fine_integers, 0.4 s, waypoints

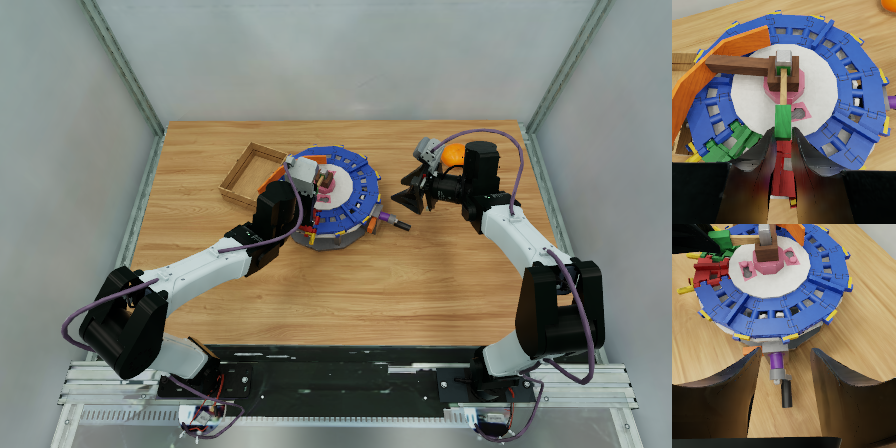R 387 -128 186, 42 85 -31, 90 -45 0, 47. L 377 79 169, 87 -34 -35, -37 -93 -2, 14. Camera -142 -3 941, 50 2 -86, 2 -100 -2
38707,-12767,18592,-18176,-11218,-13168,4665,37734,7892,16893,23763,-4685,16631,1371

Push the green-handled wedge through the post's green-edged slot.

38699,-12757,18598,-18173,-11217,-13165,4716,39133,7314,16999,23712,-4735,16677,0
